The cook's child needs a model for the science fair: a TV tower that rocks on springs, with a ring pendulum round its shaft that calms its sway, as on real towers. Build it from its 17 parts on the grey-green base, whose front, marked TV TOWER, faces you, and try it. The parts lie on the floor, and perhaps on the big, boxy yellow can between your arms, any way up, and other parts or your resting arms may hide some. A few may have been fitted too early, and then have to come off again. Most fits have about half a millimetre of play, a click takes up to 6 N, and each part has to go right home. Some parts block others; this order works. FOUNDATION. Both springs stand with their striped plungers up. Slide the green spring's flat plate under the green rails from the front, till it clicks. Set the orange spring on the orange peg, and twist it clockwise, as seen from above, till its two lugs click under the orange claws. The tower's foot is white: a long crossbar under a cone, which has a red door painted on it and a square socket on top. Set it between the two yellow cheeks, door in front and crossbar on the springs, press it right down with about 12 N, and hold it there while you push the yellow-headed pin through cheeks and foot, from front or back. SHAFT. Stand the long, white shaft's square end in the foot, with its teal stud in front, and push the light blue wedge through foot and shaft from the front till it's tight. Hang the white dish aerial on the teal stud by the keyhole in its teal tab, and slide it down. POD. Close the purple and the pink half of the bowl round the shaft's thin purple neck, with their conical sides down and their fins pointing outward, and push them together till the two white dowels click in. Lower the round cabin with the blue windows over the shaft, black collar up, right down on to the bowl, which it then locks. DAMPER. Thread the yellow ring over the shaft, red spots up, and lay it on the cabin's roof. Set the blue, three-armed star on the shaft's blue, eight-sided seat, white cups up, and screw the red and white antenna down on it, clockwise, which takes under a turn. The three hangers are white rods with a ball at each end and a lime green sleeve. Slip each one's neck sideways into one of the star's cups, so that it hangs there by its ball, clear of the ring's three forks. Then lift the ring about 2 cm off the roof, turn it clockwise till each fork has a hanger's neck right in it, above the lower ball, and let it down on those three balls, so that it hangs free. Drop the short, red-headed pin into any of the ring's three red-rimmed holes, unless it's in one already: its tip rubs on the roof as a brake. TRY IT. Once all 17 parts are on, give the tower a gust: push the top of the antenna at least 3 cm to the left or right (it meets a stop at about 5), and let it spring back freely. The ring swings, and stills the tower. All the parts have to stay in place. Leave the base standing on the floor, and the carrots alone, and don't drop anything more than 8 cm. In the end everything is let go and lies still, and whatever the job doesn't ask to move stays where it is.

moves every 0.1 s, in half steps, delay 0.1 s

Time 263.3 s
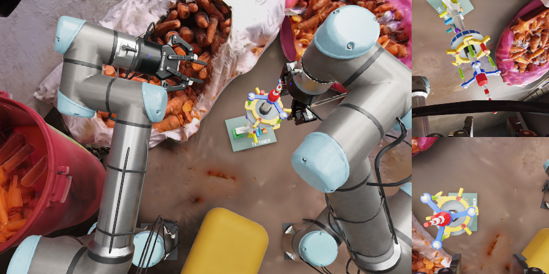C576 R551671314500600500524500403060 L499671337586551500520467592041

hold
hold
hold
hold
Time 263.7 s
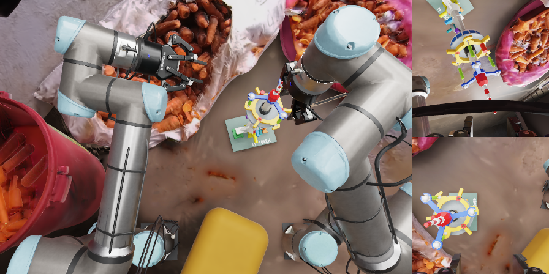C576 R551672314500600500524500403060 L499671337586551500520467592041

hold
hold
hold
hold
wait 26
done
